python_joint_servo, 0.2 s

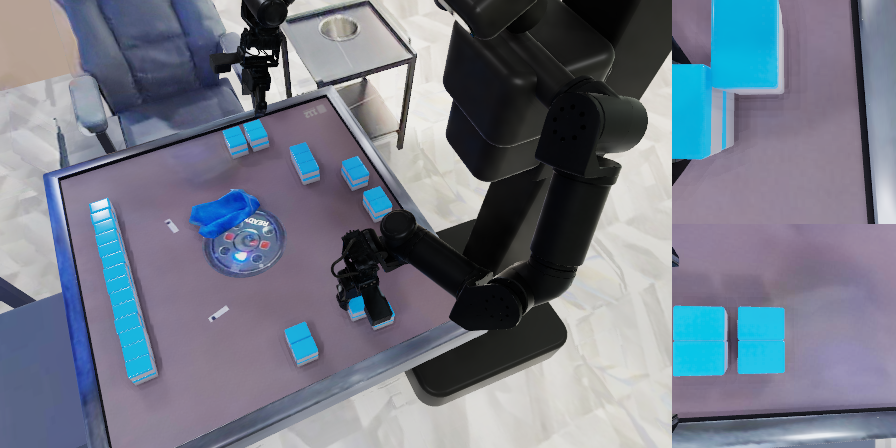R joints -64 -81 91 -88 -93 46 -6, 377 -516 143, 25 1 -97, 5 -100 0, 92. L joints -23 27 -71 -99 134 -63 73, 324 104 31, 0 0 -100, 100 -3 0, 51. Camera 571 581 1116, -22 -53 -82, -92 38 0
right.servo_j([-1.113, -1.412, 1.592, -1.528, -1.623, 0.807, -0.108])
right.gripper.move(0.092)
left.servo_j([-0.405, 0.463, -1.231, -1.731, 2.347, -1.103, 1.272])
left.gripper.move(0.051)

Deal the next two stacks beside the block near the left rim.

left.servo_j([-0.440, 0.439, -1.211, -1.670, 2.369, -1.067, 1.266])
left.gripper.move(0.045)
